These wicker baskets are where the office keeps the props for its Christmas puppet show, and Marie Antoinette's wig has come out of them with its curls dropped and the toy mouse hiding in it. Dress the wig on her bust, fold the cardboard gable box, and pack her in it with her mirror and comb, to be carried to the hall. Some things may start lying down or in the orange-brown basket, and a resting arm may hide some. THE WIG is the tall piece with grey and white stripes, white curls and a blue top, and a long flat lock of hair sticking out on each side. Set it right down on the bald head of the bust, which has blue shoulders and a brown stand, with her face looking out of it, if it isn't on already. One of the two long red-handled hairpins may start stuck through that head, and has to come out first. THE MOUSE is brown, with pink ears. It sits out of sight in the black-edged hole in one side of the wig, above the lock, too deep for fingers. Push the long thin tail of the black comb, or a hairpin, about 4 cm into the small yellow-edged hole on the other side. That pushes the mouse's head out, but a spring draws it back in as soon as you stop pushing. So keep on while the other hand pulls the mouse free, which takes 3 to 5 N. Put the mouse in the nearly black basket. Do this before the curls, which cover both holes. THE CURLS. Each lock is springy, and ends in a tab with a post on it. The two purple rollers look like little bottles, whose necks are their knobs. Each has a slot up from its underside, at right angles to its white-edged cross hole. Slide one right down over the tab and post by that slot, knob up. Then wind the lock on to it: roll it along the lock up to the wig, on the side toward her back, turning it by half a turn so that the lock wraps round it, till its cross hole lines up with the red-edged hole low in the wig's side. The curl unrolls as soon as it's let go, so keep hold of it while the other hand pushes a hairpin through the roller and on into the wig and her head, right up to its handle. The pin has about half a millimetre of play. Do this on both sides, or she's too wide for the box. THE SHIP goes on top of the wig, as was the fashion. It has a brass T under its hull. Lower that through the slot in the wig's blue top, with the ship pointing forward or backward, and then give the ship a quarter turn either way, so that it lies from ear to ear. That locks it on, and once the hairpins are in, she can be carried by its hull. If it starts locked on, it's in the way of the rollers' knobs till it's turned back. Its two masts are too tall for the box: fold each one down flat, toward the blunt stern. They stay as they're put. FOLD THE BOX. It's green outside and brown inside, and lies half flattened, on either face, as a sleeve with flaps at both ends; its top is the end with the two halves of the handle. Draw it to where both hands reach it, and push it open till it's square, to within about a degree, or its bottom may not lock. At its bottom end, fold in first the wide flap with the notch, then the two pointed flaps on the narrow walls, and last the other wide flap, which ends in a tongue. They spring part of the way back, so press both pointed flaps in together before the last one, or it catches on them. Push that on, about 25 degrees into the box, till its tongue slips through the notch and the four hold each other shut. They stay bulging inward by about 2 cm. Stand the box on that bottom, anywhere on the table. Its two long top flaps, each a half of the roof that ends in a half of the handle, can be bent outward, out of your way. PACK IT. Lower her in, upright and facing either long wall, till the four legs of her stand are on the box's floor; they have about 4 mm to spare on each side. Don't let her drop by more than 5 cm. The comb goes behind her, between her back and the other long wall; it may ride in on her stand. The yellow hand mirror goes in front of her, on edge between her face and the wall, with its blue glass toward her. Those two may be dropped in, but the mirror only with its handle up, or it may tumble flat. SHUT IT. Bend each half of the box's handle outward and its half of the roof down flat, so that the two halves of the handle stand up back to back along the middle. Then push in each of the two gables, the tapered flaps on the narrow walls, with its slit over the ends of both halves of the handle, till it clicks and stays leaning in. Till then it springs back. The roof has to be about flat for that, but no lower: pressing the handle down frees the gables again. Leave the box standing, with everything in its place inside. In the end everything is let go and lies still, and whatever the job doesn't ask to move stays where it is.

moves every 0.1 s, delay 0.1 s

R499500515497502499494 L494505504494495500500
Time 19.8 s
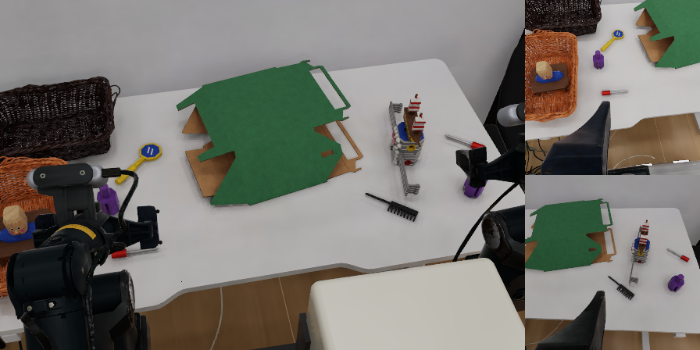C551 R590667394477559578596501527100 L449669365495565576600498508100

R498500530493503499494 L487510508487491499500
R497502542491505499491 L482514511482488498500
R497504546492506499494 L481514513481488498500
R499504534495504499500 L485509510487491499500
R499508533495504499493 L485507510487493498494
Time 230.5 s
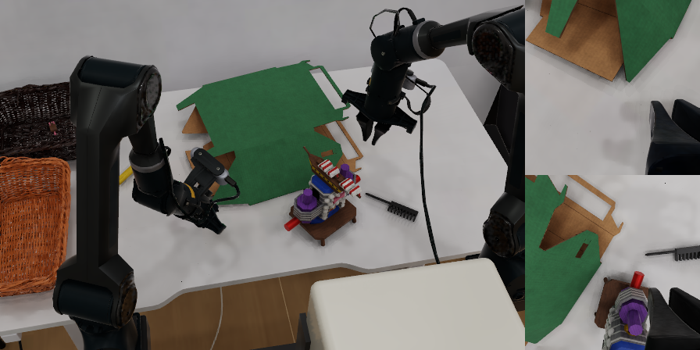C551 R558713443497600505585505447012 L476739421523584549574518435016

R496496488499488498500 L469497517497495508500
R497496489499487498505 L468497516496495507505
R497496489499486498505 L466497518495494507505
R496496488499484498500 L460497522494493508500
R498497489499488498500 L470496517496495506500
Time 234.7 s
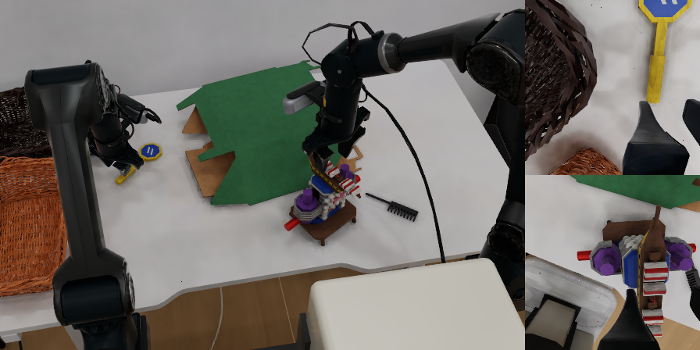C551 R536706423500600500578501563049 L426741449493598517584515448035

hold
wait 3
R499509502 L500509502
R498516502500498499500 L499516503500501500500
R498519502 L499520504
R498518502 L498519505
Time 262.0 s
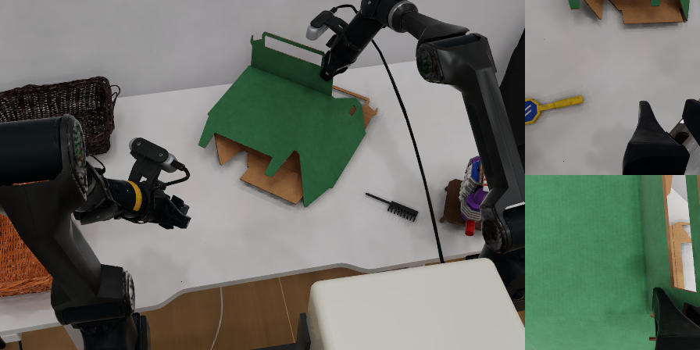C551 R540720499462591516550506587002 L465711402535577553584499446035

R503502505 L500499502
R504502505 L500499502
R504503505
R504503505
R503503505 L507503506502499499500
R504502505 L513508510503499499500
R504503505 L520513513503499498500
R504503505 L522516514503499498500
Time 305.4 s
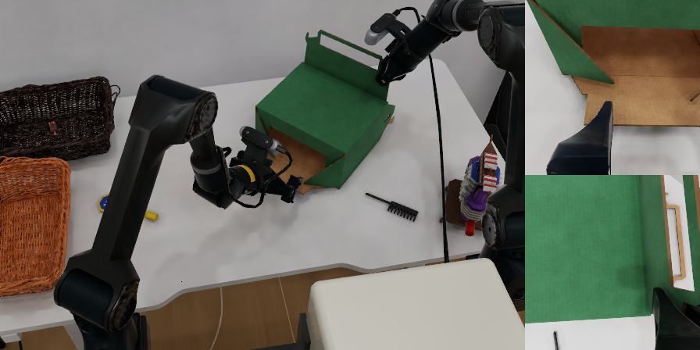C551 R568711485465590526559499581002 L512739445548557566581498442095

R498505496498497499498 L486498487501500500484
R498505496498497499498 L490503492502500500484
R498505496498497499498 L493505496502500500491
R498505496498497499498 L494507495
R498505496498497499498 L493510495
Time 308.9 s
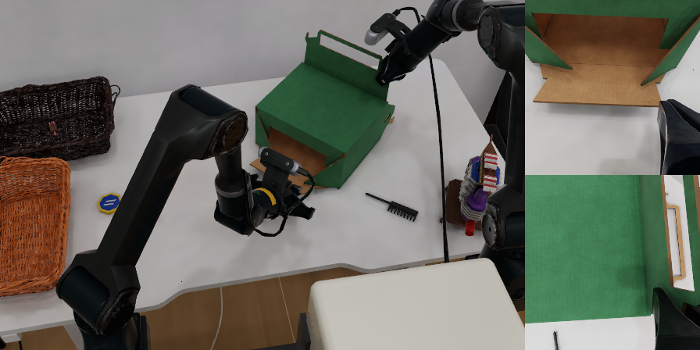C551 R568711485465590526559499581002 L523738433546556569583500445000

R498505496498497499498 L525513525501498499500
R498505496498497499498 L516512528502500498500
R498505496498497499498 L510508531504503497500
R498505495498497499498 L508505533504505497500
R498505496498497499498 L510501532503506497500
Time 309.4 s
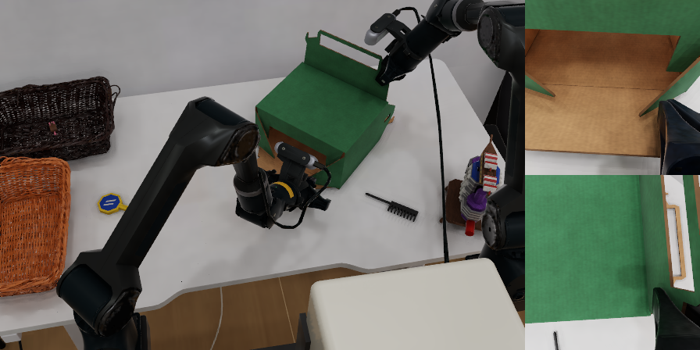C551 R568711485465590526559499581002 L530744443546553571584500445000

R498505496498497499498 L512499530501506498500
R498505496498497499498 L505494506499504499500
R498505495498497499498 L496490484498502500500
R498505496498497499498 L494490478
R498505496498497499498 L490485476498500500514
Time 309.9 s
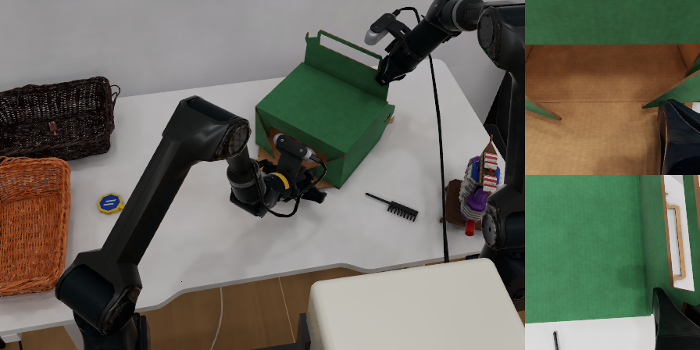C551 R568711485465590526559499581002 L530745447551553568580501440000

R498505495498497499498 L486480475498499500509
R498505496498497499498 L487480480499499499505
R498505495498497499498 L481481482499499499513
R498505495498497499498 L475482484499499499515
R498505496498497499498 L478484489499499499509
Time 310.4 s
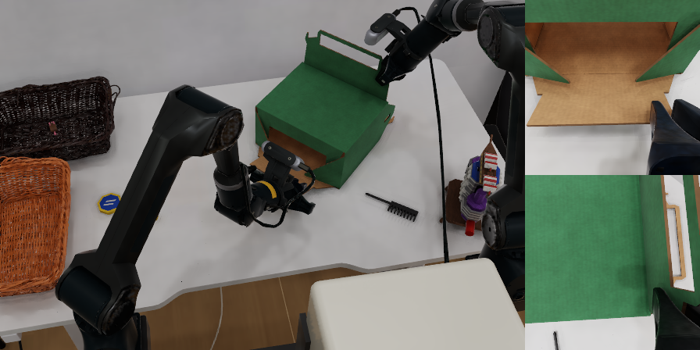C551 R568711485465590526559499581002 L522740437549557566580501440018

R498505496498497499498 L479492498500499499529
R498505495498497499498 L480499506501499498529
R498505496498497499498 L481502508501500498516
R498505496498497499498 L488502506
R498505495498497499498 L490505503499500499528
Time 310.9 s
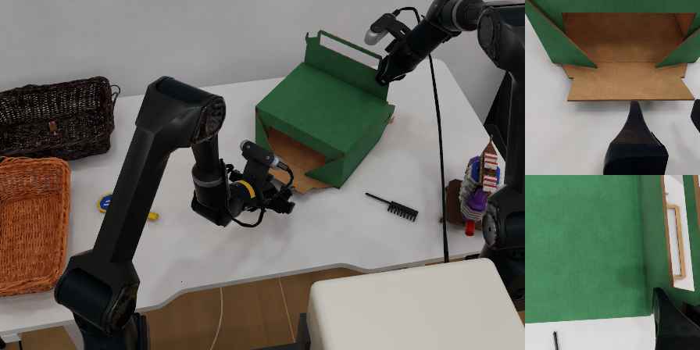C551 R568711485465590526559499581002 L512739437549556567580501441051

R498505495498497499498 L492506502499500499529
R498505496498497499498 L491505502499500499516
R498505495498497499498 L492505502
R498505495498497499498 L493504502
R498505496498497499498 L493504502
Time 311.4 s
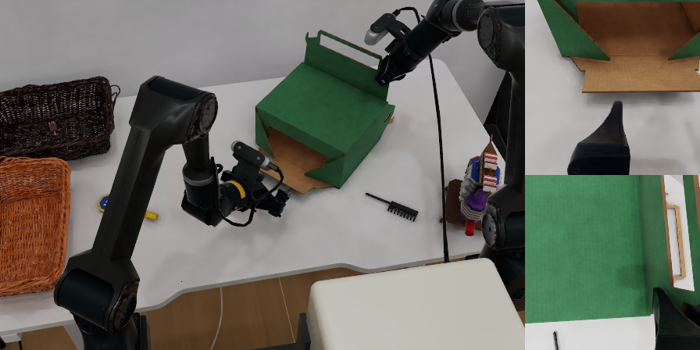C551 R568711485465590526559499581002 L508741438549556567580501440079

R498505495498497499498 L493504502
R498505495498497499498 L494504502
R498505496498497499498 L497502501
R498505495498497499498
R498505495498497499498
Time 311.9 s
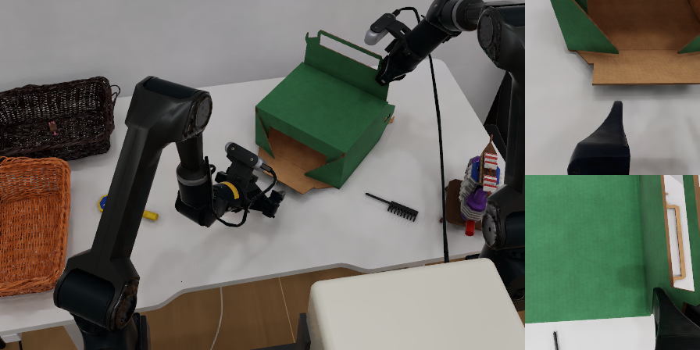C551 R568711485465590526559499581002 L506742438549556566580501440079

R498505496498497499498
R498505496498497499498
R498505495498497499498
R498505495498497499498
R498505496498497499498
R498505496498497499498 L502506503
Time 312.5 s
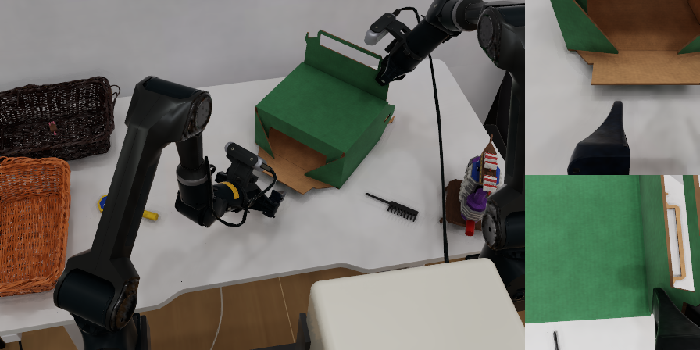C551 R568711485465590526559499581002 L506742438549556566580500441079

R498505495498497499498 L503512504
R498505495498497499498 L505515508
R498505495498497499498 L507514510
R498505495498497499498 L512510518
R498505495498497499498 L517507524
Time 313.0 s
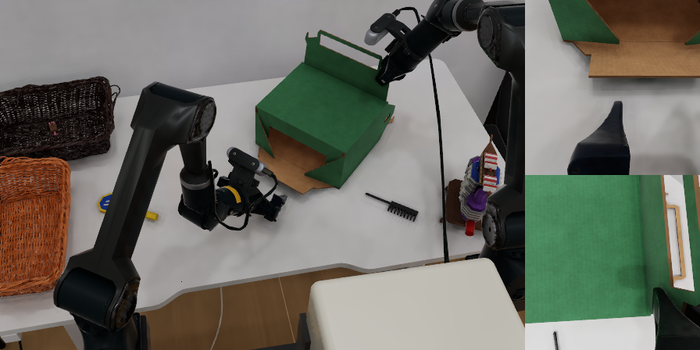C551 R568711485465590526559499581002 L507748440549557566580499441079

R498505496498497499498 L518493524502500499500
R498505496498497499498 L518480520
R498505495498497499498 L518472518503500498500
R498505495498497499498 L520464522505500497500
R498505495498497499498 L524464529507500495500
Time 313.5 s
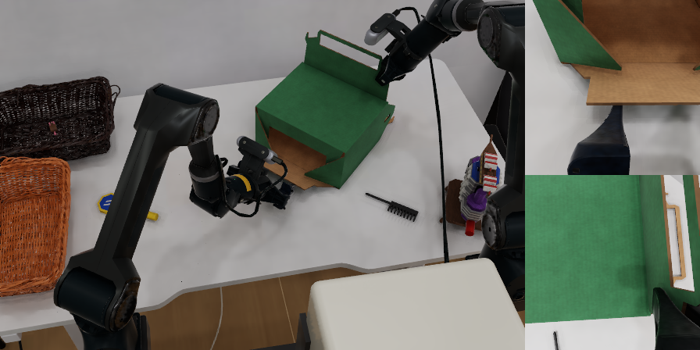C551 R568711485465590526559499581002 L512745447550555567580499440079

R498505495498497499498 L526468533508500494500
R498505496498497499498 L527473535509500493500
R498505496498497499498 L527478534509500494500
R498505495498497499498 L523487528506500496500
R498505495498497499498 L519492523504500497500
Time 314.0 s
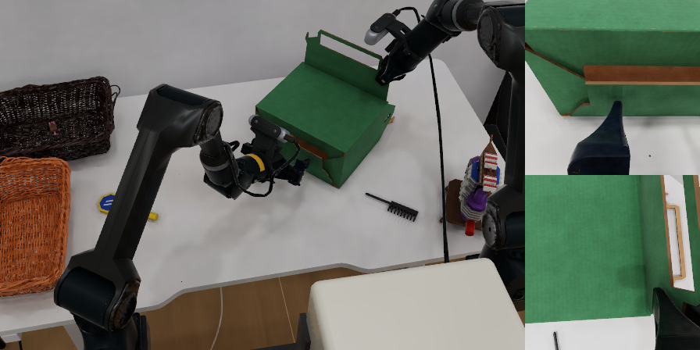C551 R568711485465590527559499581002 L520738458553547571580499440079

R498505495498497499498 L517495519503500498500
R497505495498496499498 L517496518
R496505494498495499498 L518496518
R495505493498495499498 L518497518
R494505493498494499498 L517498518
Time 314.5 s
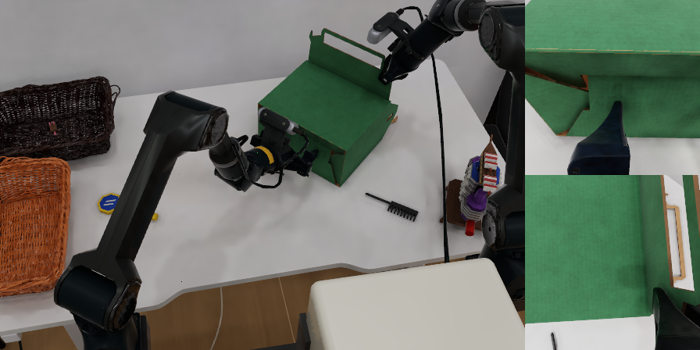C551 R570711486466590528561499579002 L525739465553544572580500440079

R494505493498494499498 L517497517502500498500
R494505493498494499498 L513496512
R494505493498494499498 L510493508
R494505493498494499498 L508492505
R494505493498494499498 L507492505
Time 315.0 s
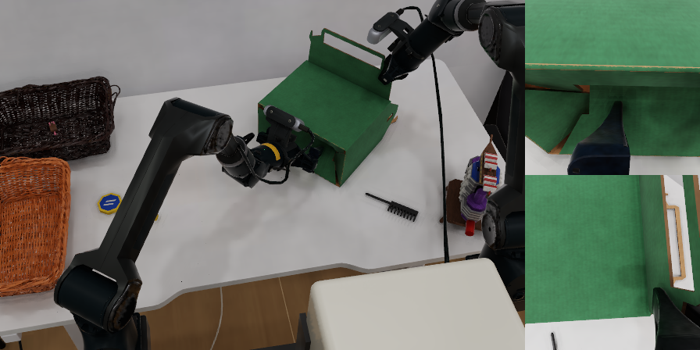C551 R570711486466590528561499579002 L528741469554544572580500441079

R494505493498494499498 L507492504
R494505493498494499498 L507492504
R494505493498494499498 L498490492500500500500
R494505493498494499498 L489489480498500502500
R494505493498494499498 L487489477
R494505493498494499498 L482489474498500503500
R494505493498494499498 L479488473498500503500
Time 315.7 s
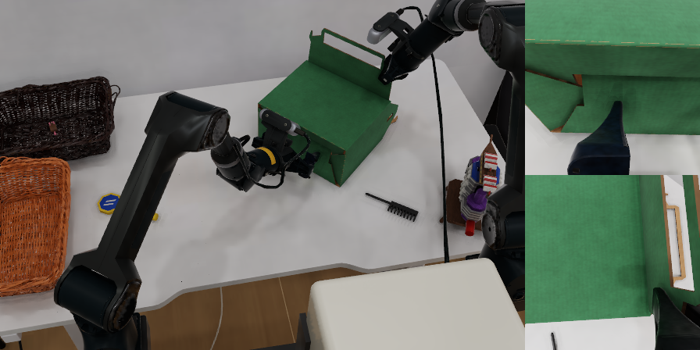C551 R570711486466590528561499579002 L524740462553547570580498440079

R494505493498494499498 L480487478
R494505493498494499498 L479486478499499502500
R494505493498495499498 L479487478499499502500
R494505493498495499498 L480488478499500503500
R494505493498495499498 L486489487
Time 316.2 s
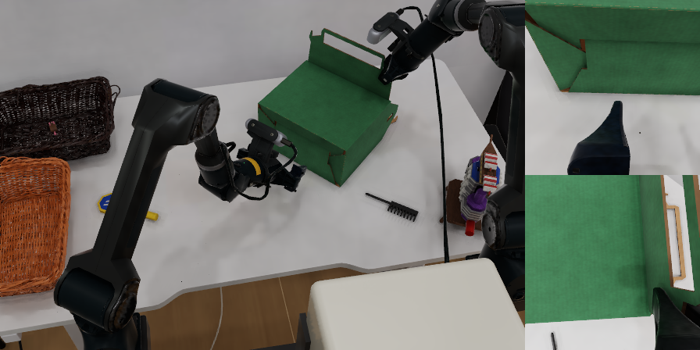C551 R570711486466590528561499579002 L516738451552553568580498440079

R494505493498495499498 L489490490500500502500
R494505493498495499498 L490490491
R494505493498495499498 L490491490
R494505493498495499498 L491492492501500501500
R494505493498494499498 L493492494
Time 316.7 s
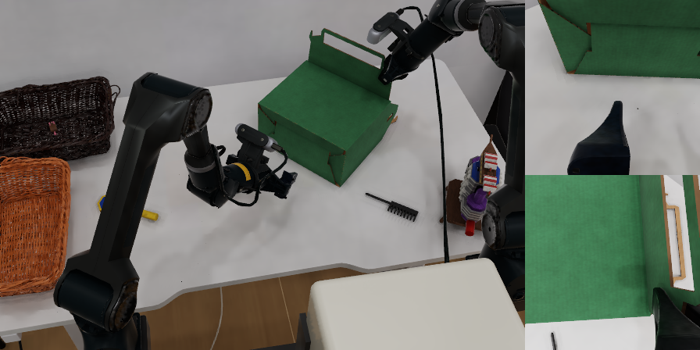C551 R570711486466590528561499579002 L511736445550555567581498441079

R494505493498495499498 L494492495501500502500
R494505493498495499498 L494492495
R494505493498495499498 L494493495
R494505493498495499498 L494493496501500501500
R494505493498495499498 L496493498
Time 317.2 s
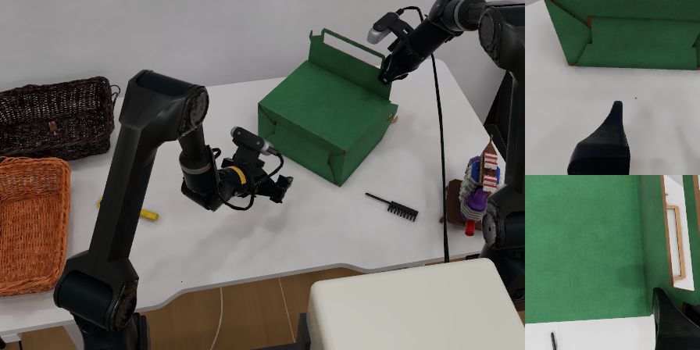C551 R570711486466590528561499579002 L509736442550556566581498441079

R494505493498495499498 L498493501
R494505493498495499498 L499494502
R494505493498495499498 L499494502
R494505493498495499498 L499494502
R494505493498495499498 L499494502
R494505493498495499498 L499495502
R494505493498495499498 L499494503
R494505493498495499498 L499495502
R494505493498495499498 L499496502
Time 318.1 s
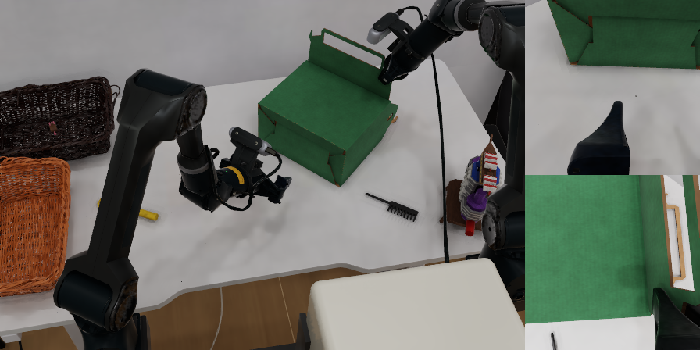C551 R570711486466590528561499579002 L508735441550556566581498441079

R494505493498495499498 L499497501
R494505493498495499498 L500497501
R494505493498495499498 L500497502
R494505493498495499498 L500497501
R494505493498495499498 L500497501
R494505493498495499498 L500497501
R494505493498495499498 L500497502
R494505493498495499498 L500497501
R494505493498495499498 L500497501
R494505493498495499498 L500497501
R494505493498495499498 L500498501
R494505493498495499498 L500498501
R494505493498495499498 L500498501
R494505493498495499498
R494505493498495499498 L500498501
R488499490501493497498 L487492494498497502500
R481493488504492495498 L476486487496494503500
R476488486507491493498 L466483483495491503500
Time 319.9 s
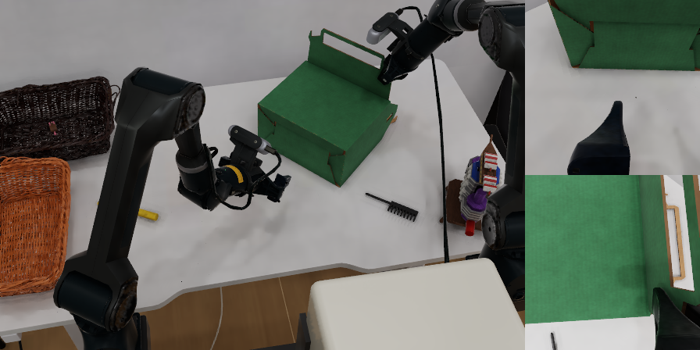C551 R569711486467590528560497580003 L507732440549556567581499441079

R480490488506493494498 L473490488496492503500
R481488488507494495498 L472490487495492503500
R481488487507495494498 L469488485494491503500
R478485485509495493498 L464485481493490504500
R483489488506496495498 L473491486495492503500
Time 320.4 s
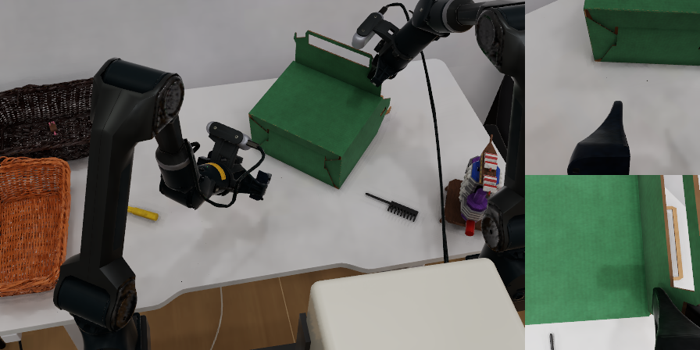C551 R562706482472589535554484583003 L496725434540561568587499450079

R482488485507497495498 L475489485496493503500
R480487481509498494498 L474484483496493503500
R480487481509498494498 L475484484496494502500
R476488476510498493498 L478481483497495502500
R474489472511499492498 L481477481498496503500
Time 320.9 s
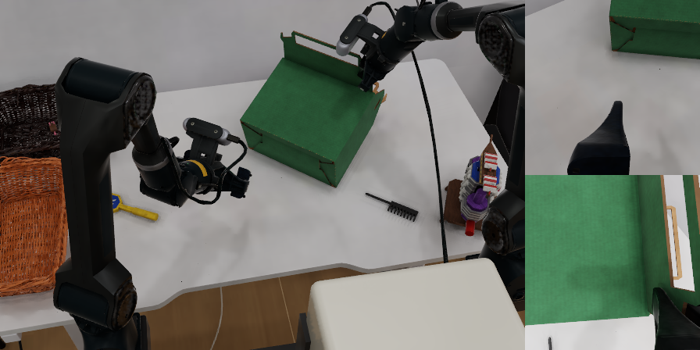C551 R556700477479586546550469581003 L486717428532565569591500458079

R471490467512499491498 L484473479499498503495
R471493465512500490498 L485472480500498503495
R475497462511501490498 L487471481501499502495
R480500460510502491498 L488470482501499502500
R485502458507504492498 L489468485501499501495
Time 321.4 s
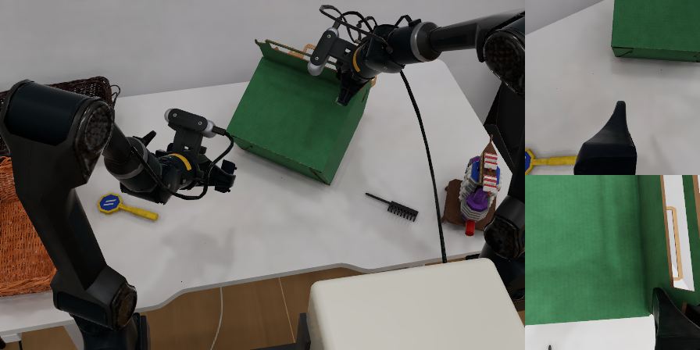C551 R544694467486577563542447574003 L480704422528563572592504461073

R486502457504504493498 L490468487501499501495
R486503457500504496498 L490467491500499501493
R487501456497504498498 L489466494499499501495
R486501456496503499498 L491465500497499500492
R485500456496503500498 L492462506497498500494
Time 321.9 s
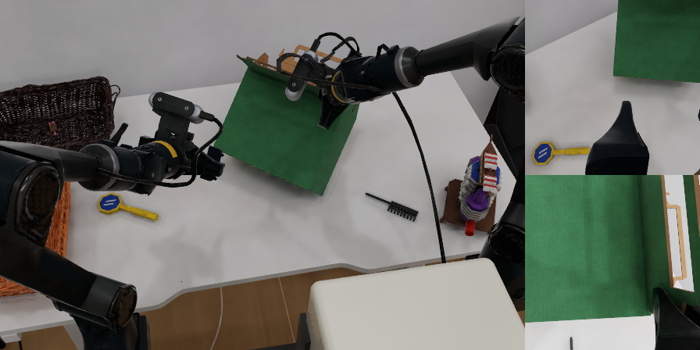C551 R535692452491574567540441570002 L476689418527561574592505462063

R484499458496503501498 L495466515493499500492
R484500459497503501498 L497471522489500501494
R484501461497503501498 L502481529486503501493
R483503462497503502498 L507492533483503499495
R484505466497503503498 L506500522487503500500
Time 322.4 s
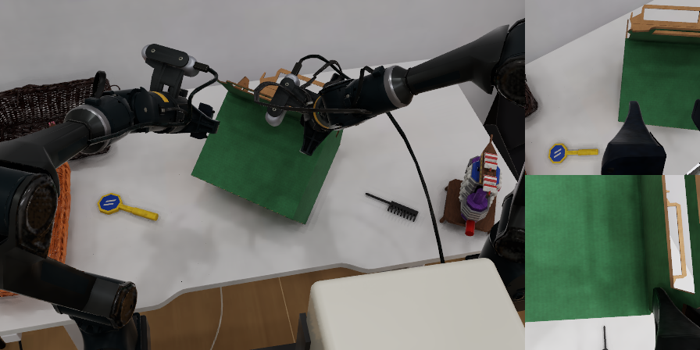C551 R527693436489576564540444573002 L474676426526569568592503462051

R485507469497503503498 L504503510492501499500
R489506478497504503498 L503504502496501500500
R490509480496504503498 L502503501
R490511480495504504498 L502502501
R491511482495504504498 L502501501
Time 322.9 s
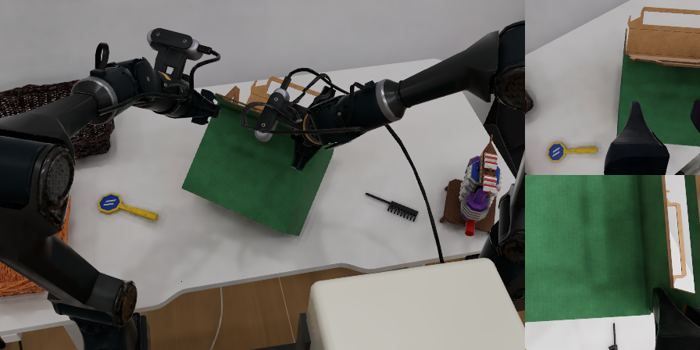C551 R523692429490575565539442572002 L475676430526574562592500461050

R490513481495504504498 L502501501
R490514480494504505498 L502501502
R489515479494504505498 L502501502
R490515481493504505498 L502501501
R489517480492504506498 L502501501
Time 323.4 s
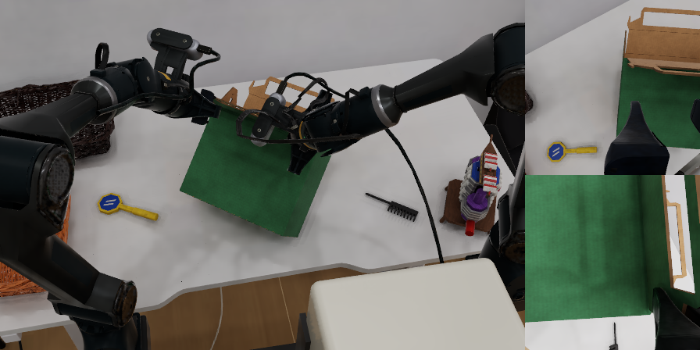C551 R521692428490574567538441571002 L475676430526574562592500461050

R488518479492503506498 L502501501
R487519477492503507498 L502502501
R487520476491503507498 L502501501
R488520478491503507498 L502501501
R489520479490504507498 L501501501
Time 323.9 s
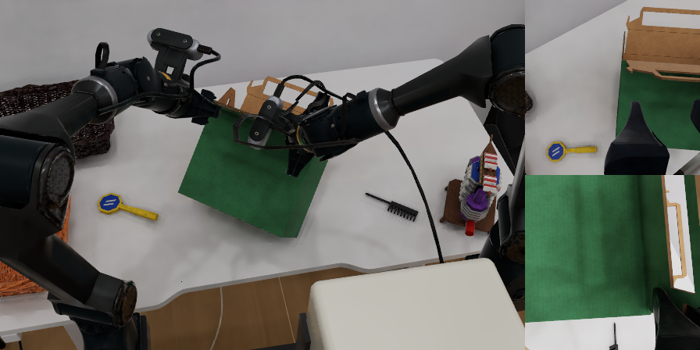C551 R520692426490573568538440570002 L475676430526574562592500461050

R489520479490504507498 L501501501
R489520479490504507498 L501501501
R489520479490504507498 L501501501
R490520480490504507498 L501501501
R490520480490504507498 L501501502
R490520480490504507498
R490520480490504507498
R490520480490504507498
R490520480490504507498
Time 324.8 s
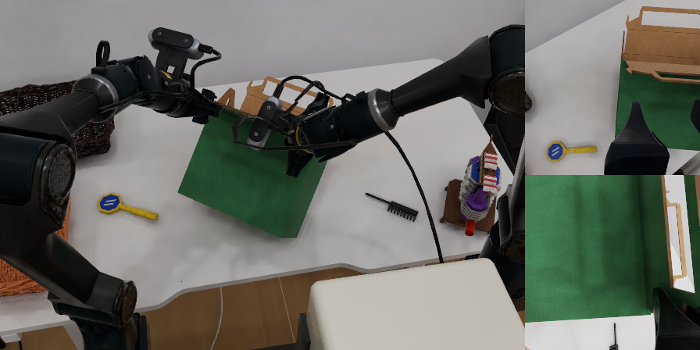C551 R520692426491573568538439570002 L475677430527574561592500460050

R492510485493503505498
R494499490495502504498
R497491495497501502498
R500483500500500500498
R505482509505500497498
R511482516510501495498
R516484523513503495498
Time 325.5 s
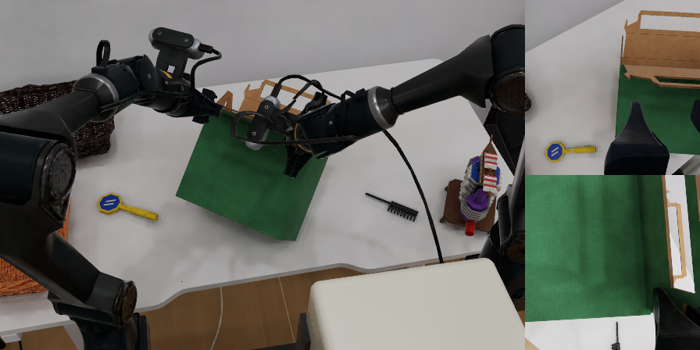C551 R519691426490574567535440572002 L475677430527574561592500460050

R521486527515505494498
R523488530516507495498
R523489530516507495498
R519489522513507496498
R518489520512506497498
